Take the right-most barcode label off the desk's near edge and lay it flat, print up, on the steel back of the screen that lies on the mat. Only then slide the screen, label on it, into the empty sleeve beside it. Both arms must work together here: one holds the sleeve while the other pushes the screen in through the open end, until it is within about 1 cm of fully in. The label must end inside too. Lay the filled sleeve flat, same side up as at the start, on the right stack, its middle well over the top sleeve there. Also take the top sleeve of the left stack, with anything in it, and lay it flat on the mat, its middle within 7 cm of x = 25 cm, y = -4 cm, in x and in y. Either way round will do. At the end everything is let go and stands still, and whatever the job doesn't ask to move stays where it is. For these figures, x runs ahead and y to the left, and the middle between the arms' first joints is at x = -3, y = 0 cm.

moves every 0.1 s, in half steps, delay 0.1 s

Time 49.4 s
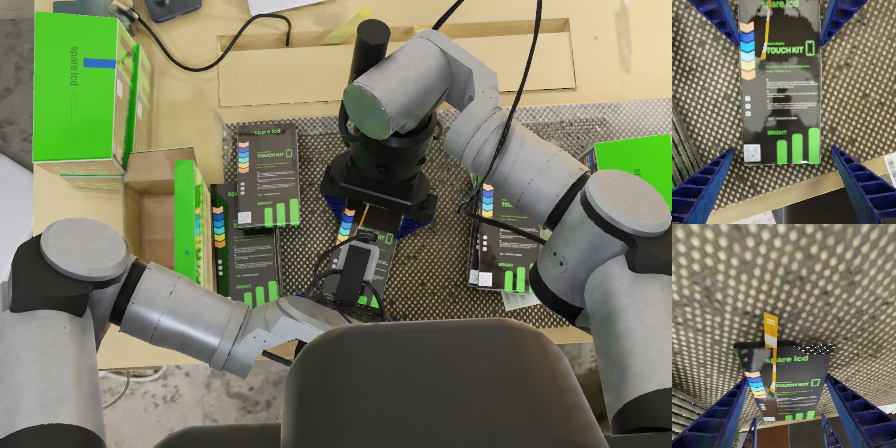C581 R514784297491594467596500474078e563695278 L509783271511593534597498476101e443700269

R500500502500500500482
R500494506
R501490508
R509472519
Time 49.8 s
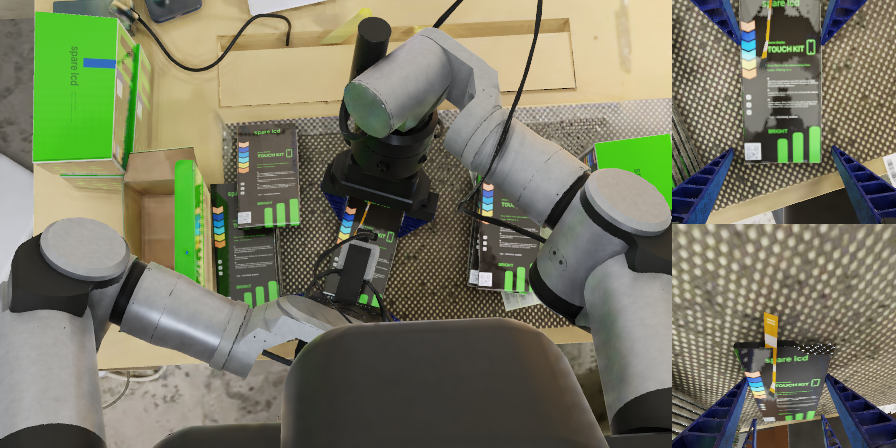C581 R515783297491594468596500474078e563694279 L509783271511593534597498476101e443700269

R518458531
R546452537
R568452534
R598466526502496500490 L499490508
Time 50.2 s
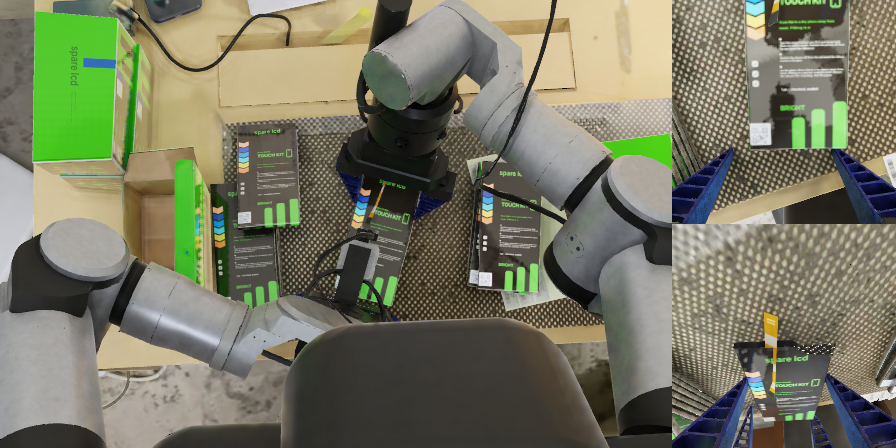C581 R522775303491594467596500474078e568691281 L509783271511593534597498476101e443700269

R605480513500490502490 L499478514
R617494505498482500490 L496452532498498500492
R616500503500478500490e566480494 L493430545496498500492
R598502500500480500490e556480494 L482416561488488503494
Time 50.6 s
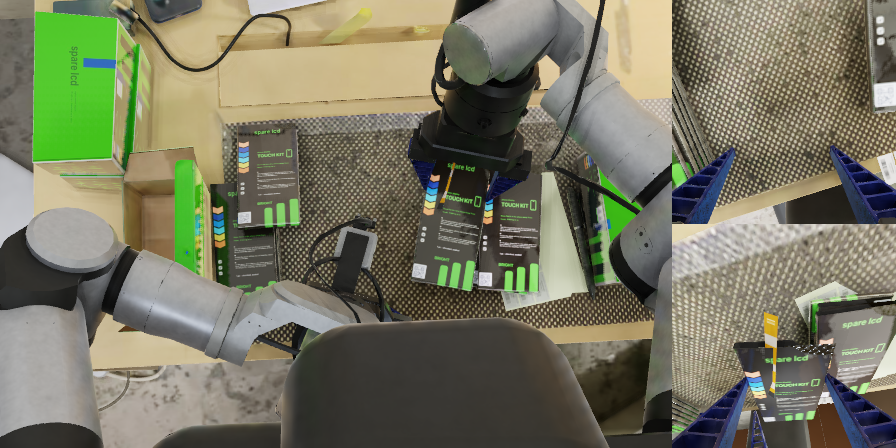C581 R544772306494594467599501483078e582688281 L508777275510594533597498476096e441696271

R584504499500484500490 L472414564478480503500e472446528
R542504497500490502490 L459430583472476506500e469446522
R522502497 L446452590464474508500
L440474602460474509500
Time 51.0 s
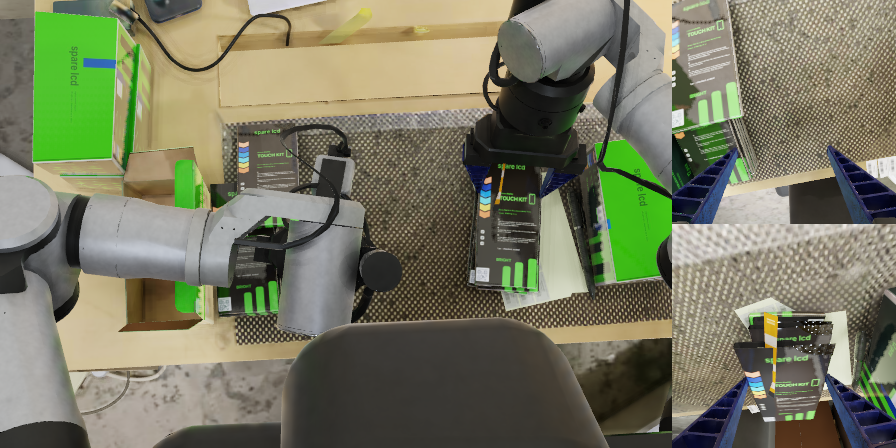C581 R558772306497594467600501493078e590685279 L500762287502599514599500488092e437685277

L441488608459476511500
Re499488508 L446508600467478510495
Re499486508 L453520585474482508495
L462536563484488503500
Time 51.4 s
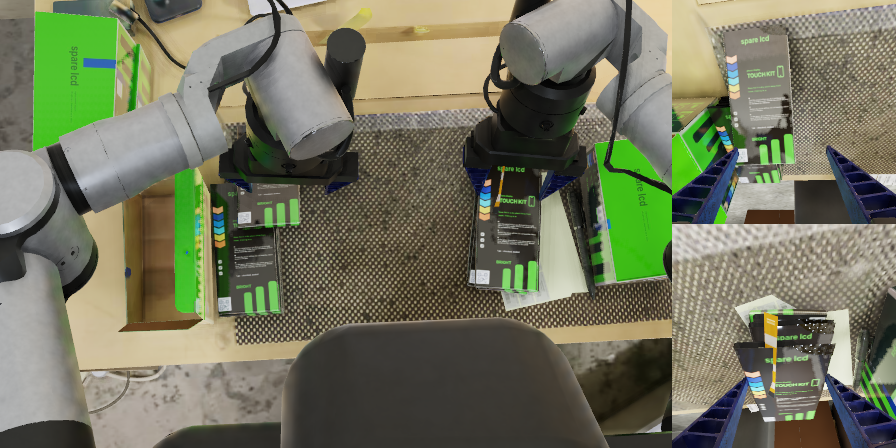C581 R559773306497594467600501493078e591685280 L489762306495599488600505500089e441679281

L473544554496492502500
L486538533
L489526523
L495510512
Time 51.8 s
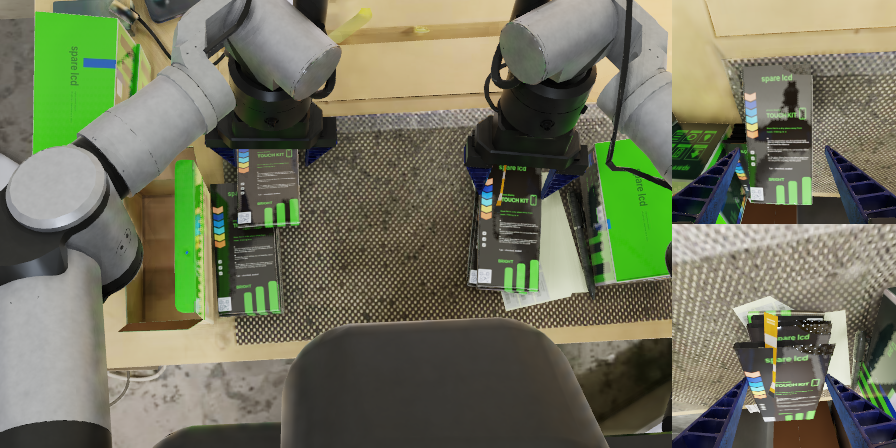C581 R559772306497594467600501493078e591684280 L484769315495598483600506504088e450681282

L500502506
hold
hold
hold
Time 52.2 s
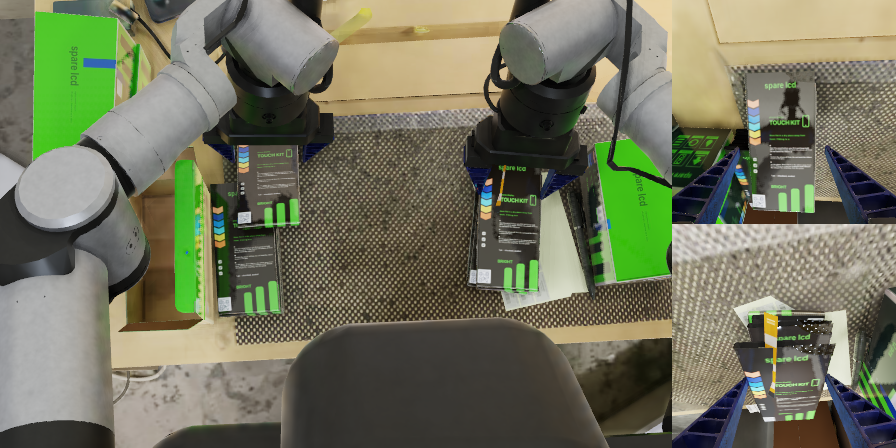C581 R559772306497594467600501493078e591684280 L483770316494598483600506505088e451681282

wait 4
R500506500 L498506498
R502510500 L498510496
R506518500 L493516492498500500500
R508524499 L493520492
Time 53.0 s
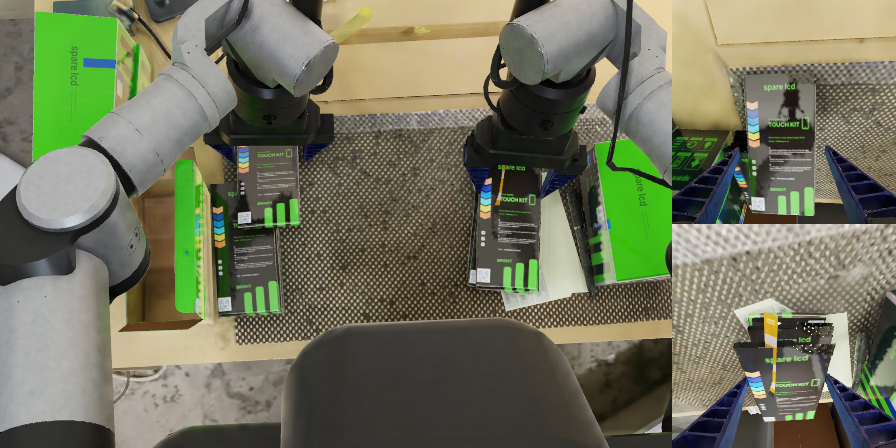C581 R559773306497594467600501493078e590684280 L483771316495598483600506504088e451681282

R506520498 L495520490
R504512498 L497516490
R502504498498500498514 L499514492
R502502498498500498512 L499514492
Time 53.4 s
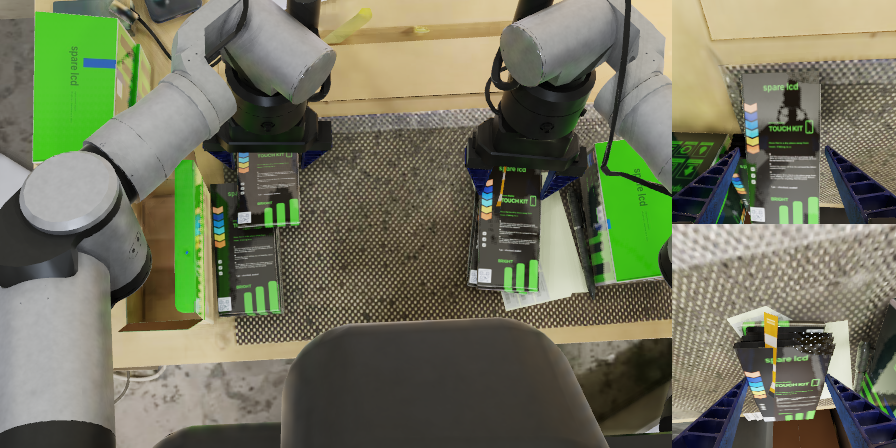C581 R560776306497594467600501493079e590685280 L483774315495598483600506504088e452683281

R498486498500498500510 L500510494498498500472
R496472498 L498506496498498500472
R486444497 L502500498504500500482
R480424495502500500500 L504496498508500499482
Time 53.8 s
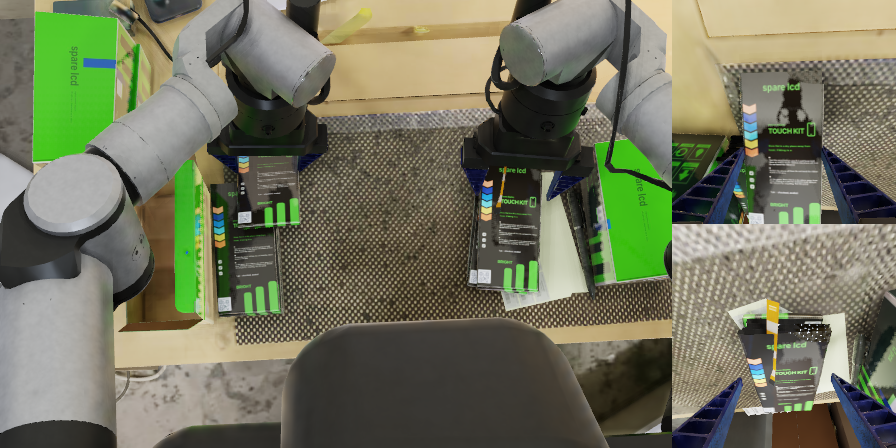C581 R559772305497594466600500493089e592683280 L483776314495598483600506505078e451684281

R480412495522500499506e568444492 L516488497524500498482
R481410491538498498506e587434476 L528482496542500497490
R489428485542494497508 L555480478550504495490
R489448489542494499505 L572480463554504495490
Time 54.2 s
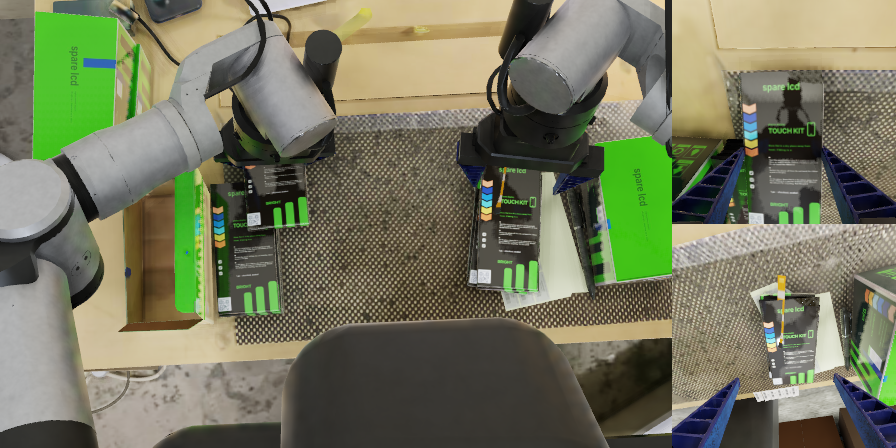C581 R556755305499599484600499491095e603674277 L486773315495600506599505509078e441684279

R495474490524496500500 L584496442538506496490
R495490492508496499500 L585510426520506499490
L580526431508502499490
L570538437e561552478
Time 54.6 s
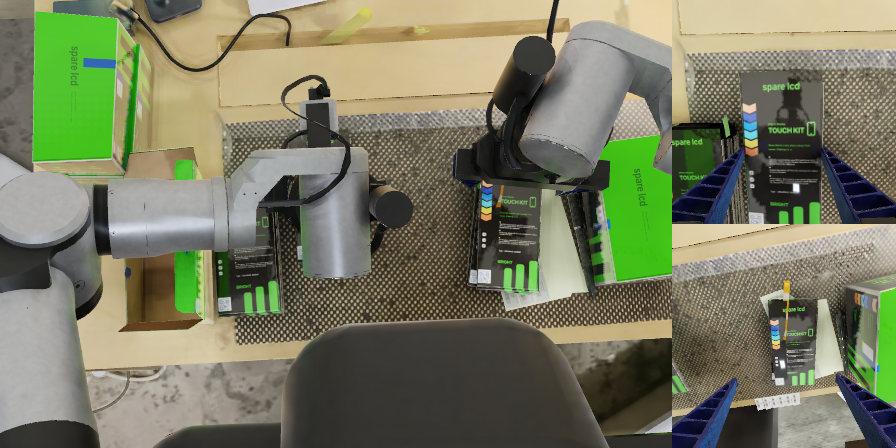C581 R555750304500600499600500493099e610669274 L503773305497595530600501508078e443688277

L543534459e545542479
L528526472
L510512493
L502506496
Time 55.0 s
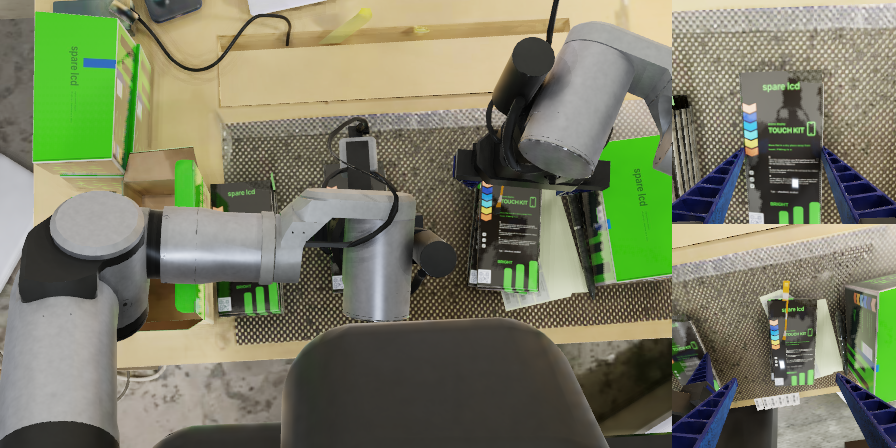C581 R556750303500600499600500493099e610669274 L512778297497595530600500507078e451695274

hold
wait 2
L498506500
L498510500
L498516500
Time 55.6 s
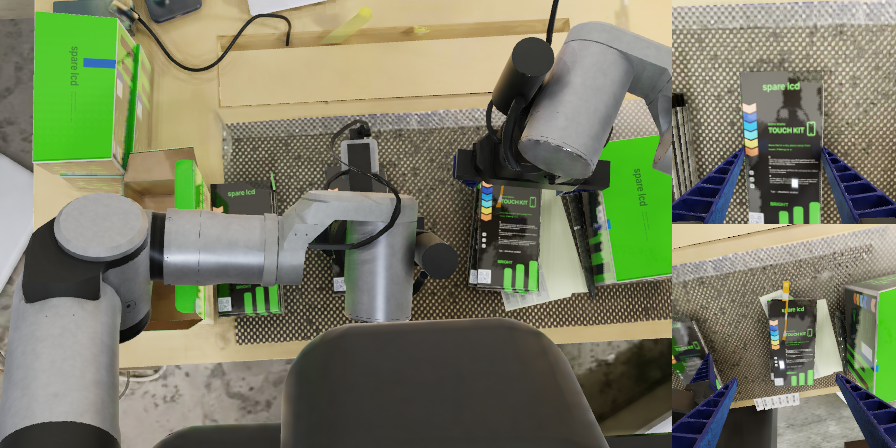C581 R556750304500600499600500493099e610669274 L512779297497595530600501508078e452695274

L502520498
L502518498
L502512498
L500504500500502500514
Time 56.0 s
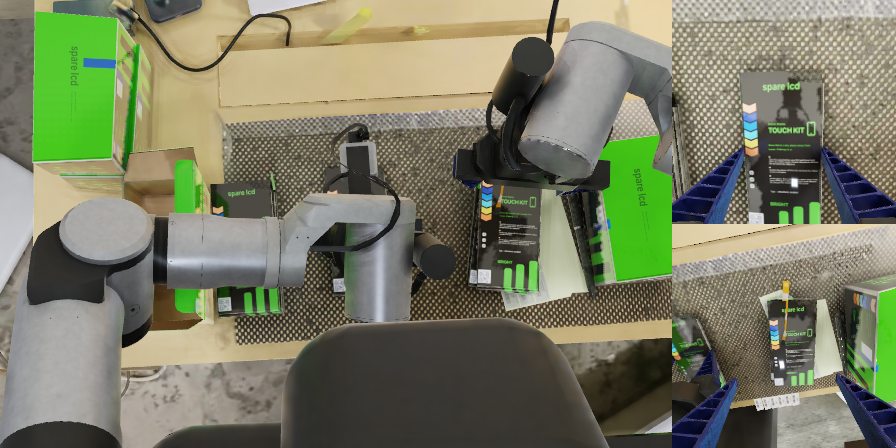C581 R556750304500600499600500493099e610669274 L512783297497595530600501508078e452696273

L502500498500502500514
L500490498500500500511
L500480500
L496456504
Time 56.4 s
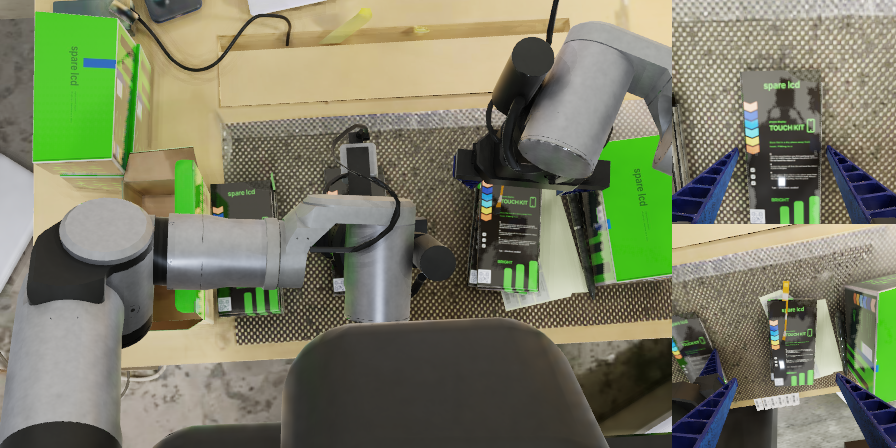C581 R556750304500600499600500493099e610669274 L512782297497595530600501508091e452696273

L490436507504500498500
L485422511506500498508
L481418509506502496508
L487436509504502496506
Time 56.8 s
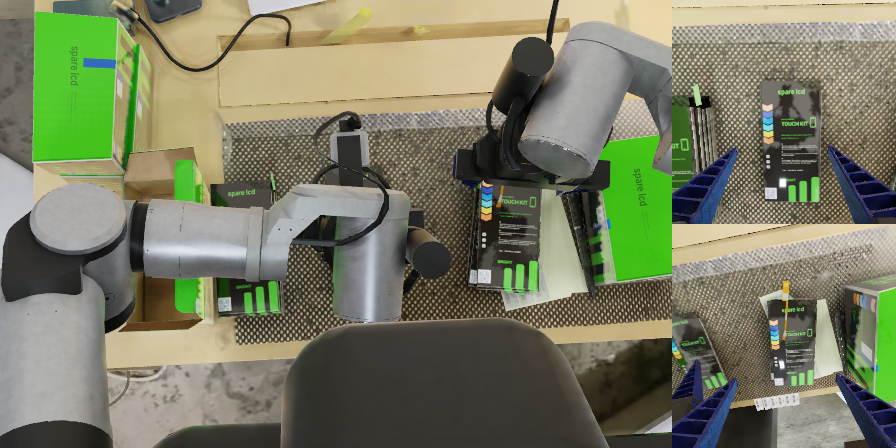C581 R556750304500600499600500493099e610669274 L509769299498595532600500508096e448692276

L488456505
L496478502
L498490502
hold
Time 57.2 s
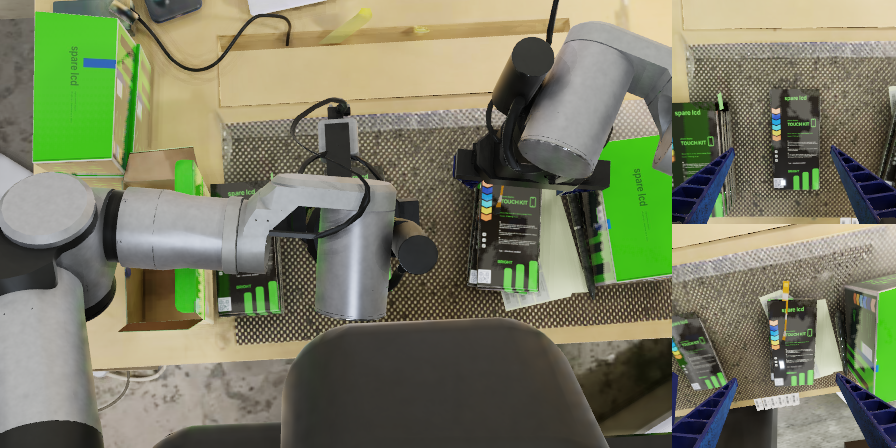C581 R556750304500600499600500493099e610669274 L507762300499594533600498508099e444688277

hold
hold
hold
hold
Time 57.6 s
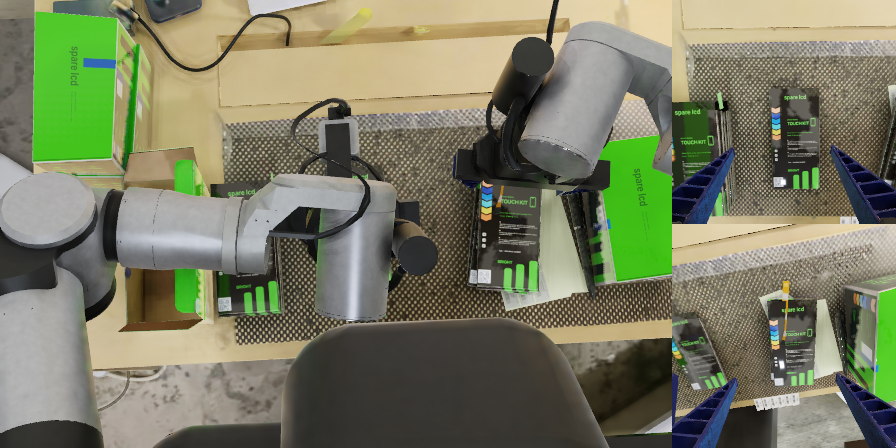C581 R556750304500600499600500493099e610669274 L507762300499594533600498508099e444688277

hold
hold
hold
hold
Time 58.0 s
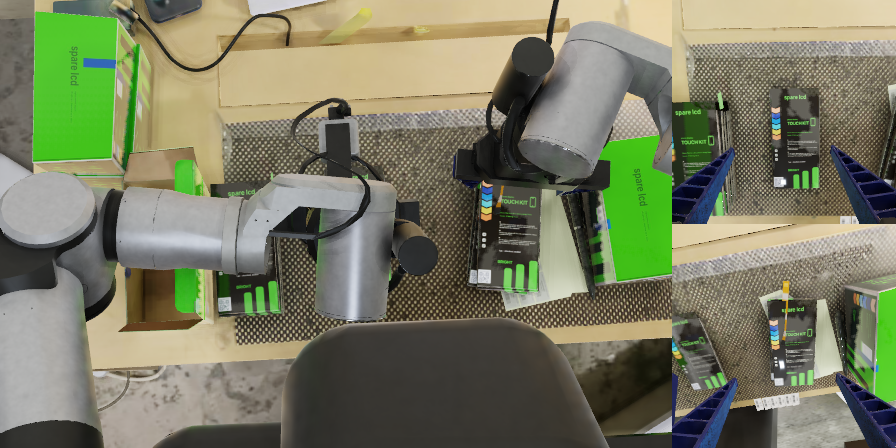C581 R556750304500600499600500493099e610669274 L507762300499594533600498508099e444688277

hold
hold
hold
hold
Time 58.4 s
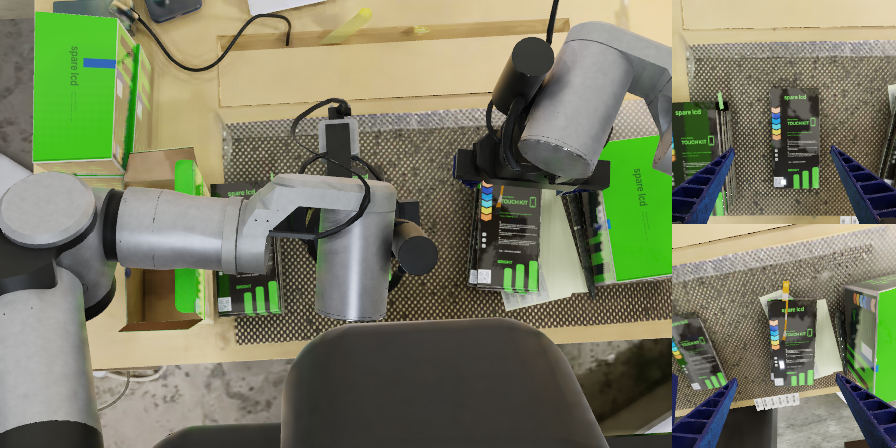C581 R556750304500600499600500493099e610669274 L507762300499594533600498508099e444688277

done
